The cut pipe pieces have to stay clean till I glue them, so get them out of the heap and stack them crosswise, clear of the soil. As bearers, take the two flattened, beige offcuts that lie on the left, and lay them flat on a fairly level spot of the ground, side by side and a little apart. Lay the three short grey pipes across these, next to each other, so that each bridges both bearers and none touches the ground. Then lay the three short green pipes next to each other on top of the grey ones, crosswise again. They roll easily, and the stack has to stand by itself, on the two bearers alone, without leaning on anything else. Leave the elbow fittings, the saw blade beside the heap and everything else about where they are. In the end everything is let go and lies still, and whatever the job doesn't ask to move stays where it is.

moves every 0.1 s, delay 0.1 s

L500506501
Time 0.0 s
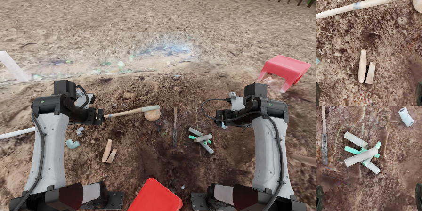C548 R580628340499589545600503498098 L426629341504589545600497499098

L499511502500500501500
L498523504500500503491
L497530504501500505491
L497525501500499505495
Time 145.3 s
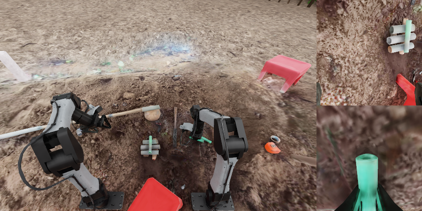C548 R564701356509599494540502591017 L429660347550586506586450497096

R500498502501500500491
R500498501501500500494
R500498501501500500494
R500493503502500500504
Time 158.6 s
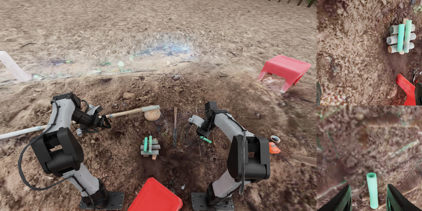C548 R570683357492597523550484585039 L429660347550586506586450497096

R510506496503487505500
R508510496500491505500
R509513495499495505500
R508513496498497505500
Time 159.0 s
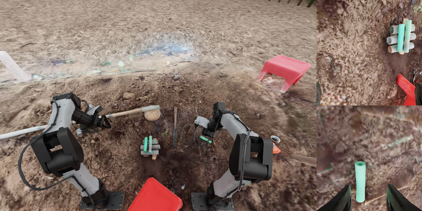C548 R575685357489597522541484590039 L429660347550586506586450497096

R506509497500498505500
R505507498500498505500
R502504499501499505500
R500505500501499505500
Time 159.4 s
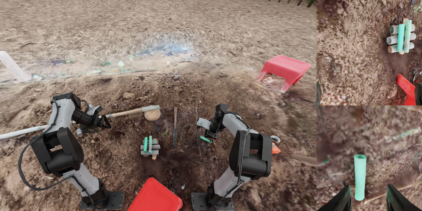C548 R578687357487597520539487591039 L429660347550586506586450497096

R500505500501500505500
R501507500501500505500
R501506500501501505500
R499503500501501505500
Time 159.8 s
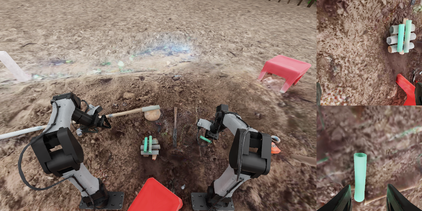C548 R579689357487597519539488591039 L429660347550586506586450497096

R498501500501501504500
R498500500502500504500
R498500500502500504500
R498500500502501504500
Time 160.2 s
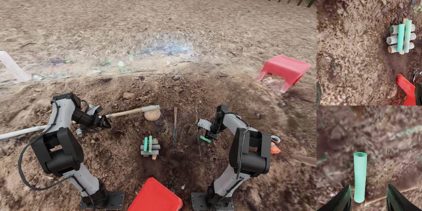C548 R579690356486597518538488592039 L429660347550586506586450497096

R498500500502501504500
R498499500502501504500
R498500500502501504500
R498500500502501504500
R498500500502501504500
R498500500502501504500
R498500500502501504500
R497500499501501504500
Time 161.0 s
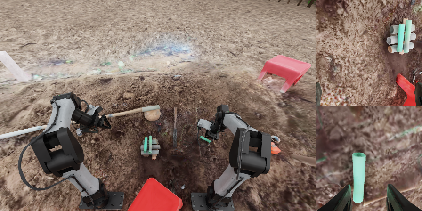C548 R579689357485597519539488591039 L429660347550586506586450497096

R497501497500501503500
R497501497
R498501497
R499501497
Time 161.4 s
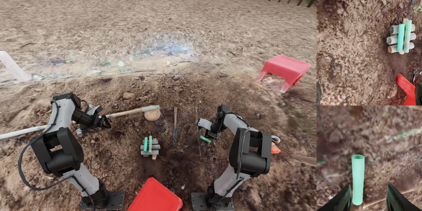C548 R579689357483597520539488591039 L429660347550586506586450497096

R499501497
R499501497
R499501497
R499501497
R499501497
R500501497
R500500498
hold
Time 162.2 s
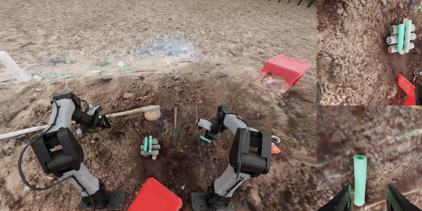C548 R578690357483597519539489591039 L429660347550586506586450497096

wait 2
R501502499499502499500
R502504499498503499500
R503511498495504499500
R504517497493504499500
R504518497493504499500
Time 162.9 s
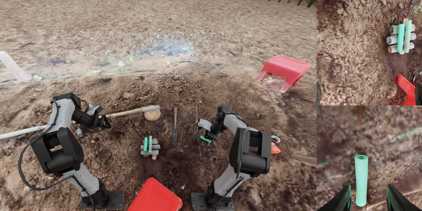C548 R578691356483597518541491591039 L429660347550586506586450497096

R504516497494503498500
R504513497495502498500
R504513497495501498500
R503514497495501498500
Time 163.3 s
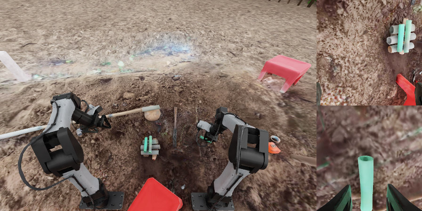C548 R578695355482598513543496590039 L429660347550586506586450497096

R503513498495501498500
R503513498495500498500
R503512498496500499500
R503508499497500498500
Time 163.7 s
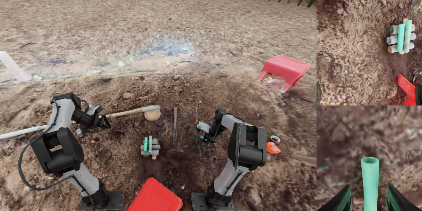C548 R578698354481598509544500590039 L429660347550586506586450497096

R503505500
R503504501
R504504501
R504504501
R503504501
R504504501
R503504501
R503504501
R504504501
R504504501
R503504501
R504504501
R504504501
R504504501
R503504501
R503504501
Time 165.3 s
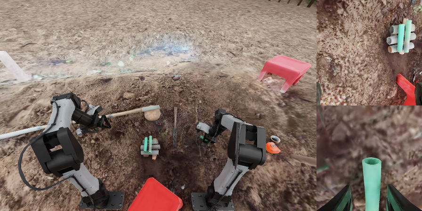C548 R578699354481598508544501590039 L429660347550586506586450497096

R503502501
R503501502
R503501502
R502501502
R502501502
R502501502
R502501502
R502501502
R502501502
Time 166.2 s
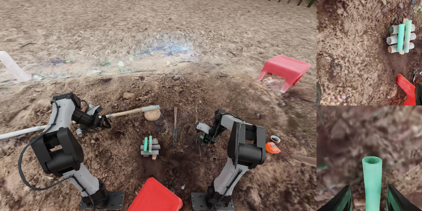C548 R579700353482598507544502590039 L429660347550586506586450497096

R502500502
R502499503
R501499503
R501498503
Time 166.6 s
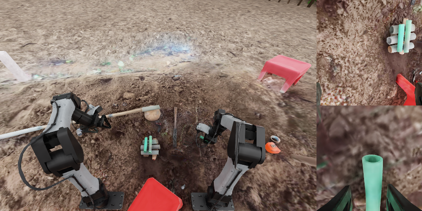C548 R579701353483598506544502590039 L429660347550586506586450497096

R501498503
R500498503
R500498503501500500494
R500498503501500500494
R500498503501500500488
R501498503501500500488
R501498503501500500488
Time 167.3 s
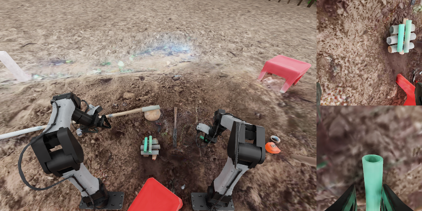C548 R579701353483598506544502590026 L429660347550586506586450497096

R500498503501500500488
R500498503501500500489
R500498503501500500492
R501498503501500500492
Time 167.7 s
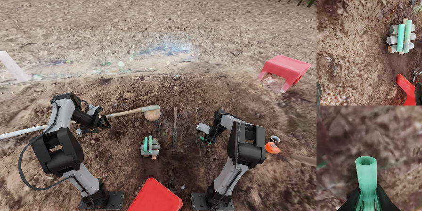C548 R579701353483598506544502590014 L429660347550586506586450497096

R501498503501500500495
R500498503501500500504
R500493505503500500500
R501487506505500499500
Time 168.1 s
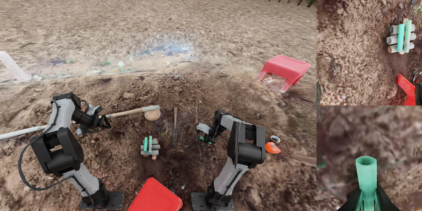C548 R579701353483598506544502590014 L429660347550586506586450497096

R502471511510500498500
R502455515515500496500
R489445513512508496500
R476444507506516497500
R463461501501520499500
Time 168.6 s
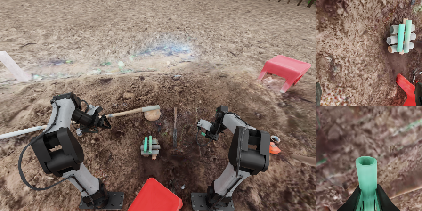C548 R578690356487598515547493588014 L429660347550586506586450497096

R459475500500522499500
R463485497499521499500
R463488496498522500500
R463489496498523500500
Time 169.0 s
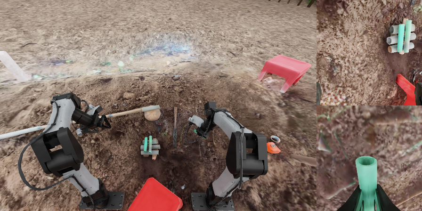C548 R563685355491599514562495578014 L429660347550586506586450497096

R464489496499522500500
R463489498500522500500
R461490498499523500500
R463491498499522501500
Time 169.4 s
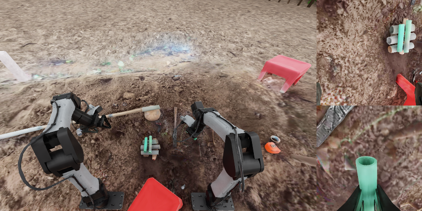C548 R551684353493599512574497567014 L429660347550586506586450497096

R462494498499522501500
R462497496497523501500
R463498496497521501500
R462497497498522501500
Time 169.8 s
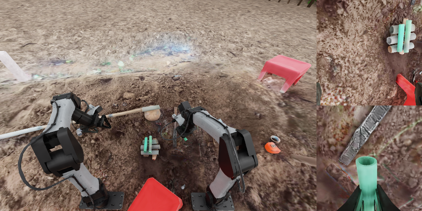C548 R536683351494599510586500551014 L429660347550586506586450497096

R461497497498522501500
R462497497498521502500
R461497497498522502500
R460497496498522502500
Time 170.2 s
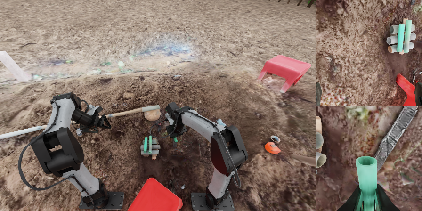C548 R524683350494599508593502536014 L429660347550586506586450497096

R461497496498521502500
R461501496498521502500
R462503496498521502500
R463505495498520502500
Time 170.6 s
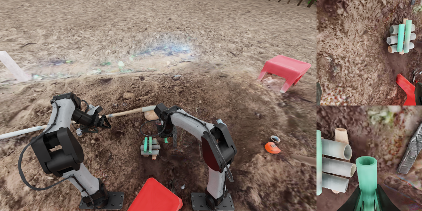C548 R511684348493600507598505518014 L429660347550586506586450497096

R476502496499515501500
R483505497499510500500
R485507498499507499500
R485510497498504498500
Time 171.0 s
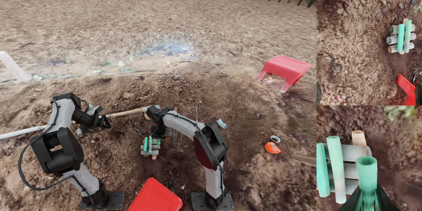C548 R503686347493600506600506504014 L429660347550586506586450497096

R485509496499502498500
R488506497
R490504498500501499500
R493501500
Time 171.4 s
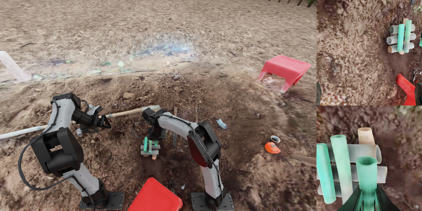C548 R498690346495600503600505501014 L429660347550586506586450497096

R495502501
R495503500500500499500
R494505500
R494506499
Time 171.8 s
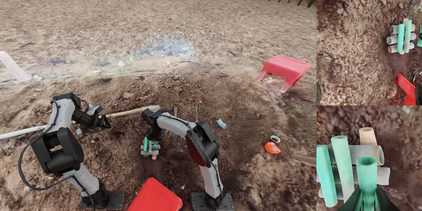C548 R498691346496600502600504500014 L429660347550586506586450497096

R495503499
R495501500
R496500500
R496500500
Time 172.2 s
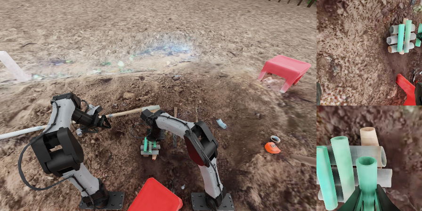C548 R497693345496600502600504500014 L429660347550586506586450497096

R496500500
R496500500
R496499500
R497499500
R498499501
R498499501
R498499501
R498499501
R498499501
R498499501
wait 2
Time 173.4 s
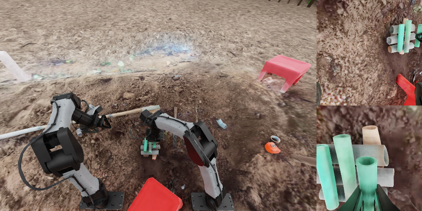C548 R497693345496600502600504500014 L429660347550586506586450497096

hold
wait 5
R500501502499500499500
R501501503
R503505505498500498500
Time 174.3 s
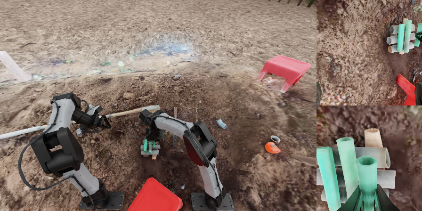C548 R496693346496600503600504501014 L429660347550586506586450497096

R505508504497500498500
R506507504497500498500
R507507501497500498500
R507506500497500498500
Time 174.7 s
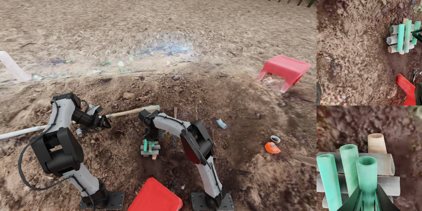C548 R495695347497600502600503501014 L429660347550586506586450497096

R508507499496500497500
R508507498496500497500
R508507499497500498500
R507505499497500498500
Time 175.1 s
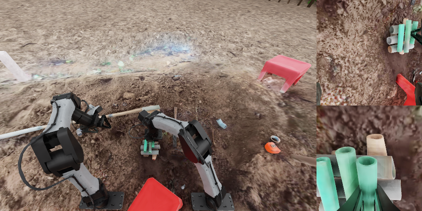C548 R495697347499600500600501501014 L429660347550586506586450497096

R508504498497500498500
R507503499
R507501499
R507501499
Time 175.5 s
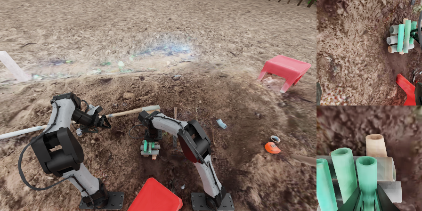C548 R495698347499600500600501500014 L429660347550586506586450497096

R507501499
R507501499
R507501499
R507501499
R506500500
R504501500
hold
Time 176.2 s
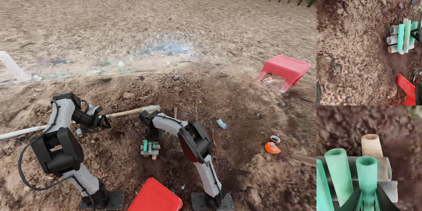C548 R496698347500600499600500500014 L429660347550586506586450497096

hold
hold
R501500499499499500514
R501500499499500500507
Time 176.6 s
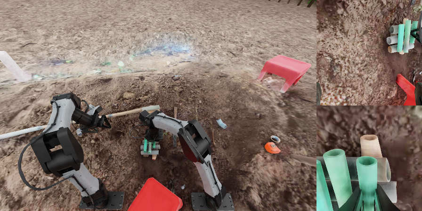C548 R497698347501600499600499500018 L429660347550586506586450497096

hold
hold
hold
hold
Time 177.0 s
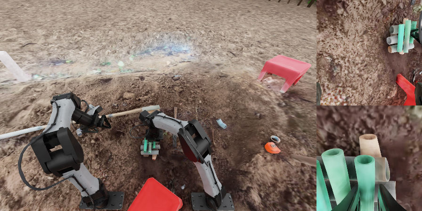C548 R497698347501600498600499501021 L429660347550586506586450497096

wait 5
R499495501501500501500
R498491501502500502500
R497478503505500505500
R495465505508500507500
R499448497506500505537
R503435490503500503537
R503436487501500501540
R500443488502500501531
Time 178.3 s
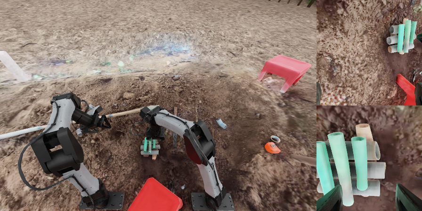C548 R499684345502600497600498500069 L429660347550586506586450497096

R499458491502500502529
R497468492502500502514
R496477494503500503505
R495483496504500503500
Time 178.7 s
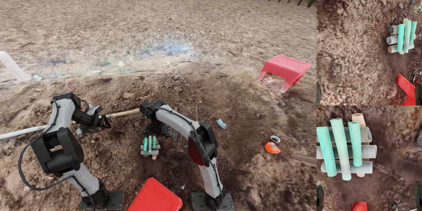C548 R501676343503600496600497500097 L429660347550586506586450497096

R495486496504500503500
R495486496503500503500
R496486495503500503500
R495486496503499503500
R495486496503499503500
R495486496503500503500
R495486497504500503500
R495486497504499503500
R495486496503499503500
R496486496503499503500
R495486496503499503500
R495486497503500503500
R495486497504500503500
R495486496503500503500
R496487496503499503500
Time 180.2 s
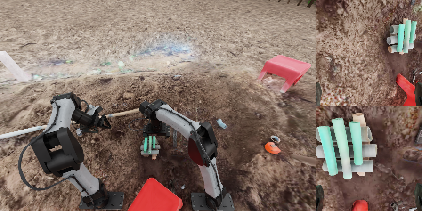C548 R500676343503600496600497500098 L429660347550586506586450497096

R495487496503499503500
R496487496503499503500
R496487496503500503500
R496487496503500503500
R496487496503500503500
R496486496503499503500
R496487496503499503500
R496488496503500502500
R497490496
R497491496
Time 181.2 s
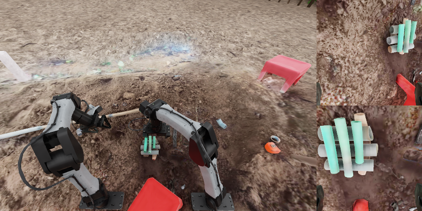C548 R500675343502600497600498500098 L429660347550586506586450497096

R497491497
R498491497
R498491497
R498491497
R498491497
R498491497
R498492497
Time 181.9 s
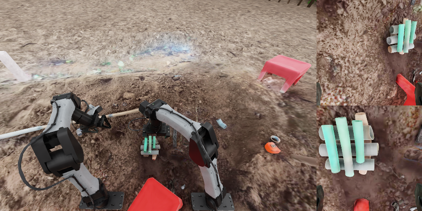C548 R500673342501600498600499500098 L429660347550586506586450497096

R499496498
hold
hold
hold
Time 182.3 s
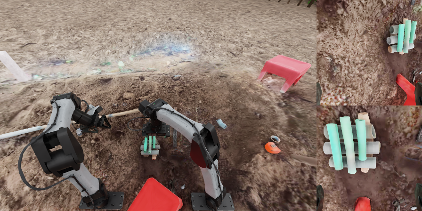C548 R499672342500600499600500500098 L429660347550586506586450497096

hold
hold
hold
hold
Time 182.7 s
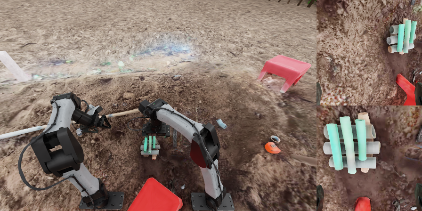C548 R499672342500600499600500500098 L429660347550586506586450497096

done
